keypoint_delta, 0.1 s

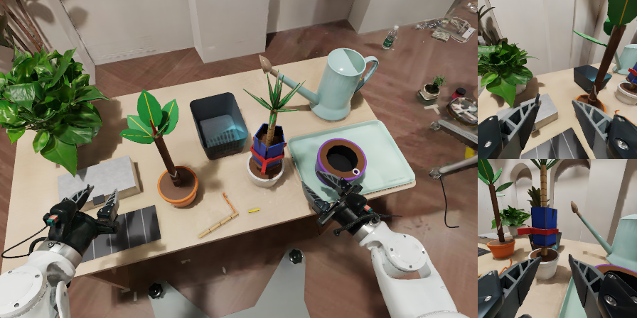R 193 691 323, -64 8 76, 77 -1 64, 45. L -305 609 257, 12 39 91, 99 0 -13, 51. Camera 817, 0 87 49, 100 0 0

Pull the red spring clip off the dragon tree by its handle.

R490506507493502490489502495 L519501504497500498518500499
